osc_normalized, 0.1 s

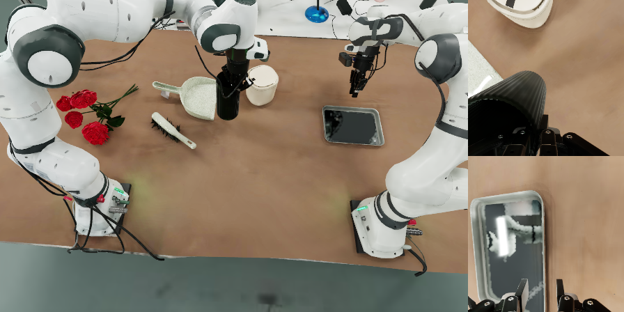R 551 -492 81, -47 0 -88, 88 0 -47, 37. L 372 40 259, -2 1 -100, -64 -77 1, 7. Camera -289 14 1030, 45 2 -89, 7 -100 1

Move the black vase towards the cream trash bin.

[0.000, 0.000, 0.000, 0.000, 0.000, 0.000, 0.13, -0.005, -0.018, -0.015, 0.000, 0.000, 0.000, 1.00]
